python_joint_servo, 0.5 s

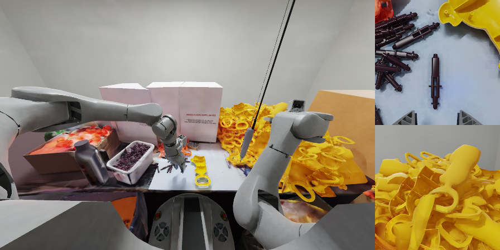R joints -64 16 17 -141 -76 -75 53, 318 -491 308, 83 -45 -34, -48 -88 0, 119. L joints -6 46 106 -113 -138 45 53, 201 71 45, 19 -13 -97, -53 -85 0, 38. Base. Camera -241 24 573, 89 0 -46, 1 -100 0
right.servo_j([-1.119, 0.288, 0.304, -2.463, -1.329, -1.316, 0.923])
right.gripper.move(0.119)
left.servo_j([-0.112, 0.804, 1.848, -1.977, -2.403, 0.787, 0.923])
left.gripper.move(0.038)
base.move(0.000, 0.000, 0.000)

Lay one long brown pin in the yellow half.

left.servo_j([-0.185, 0.723, 1.936, -1.900, -2.411, 0.768, 0.853])
left.gripper.move(0.032)
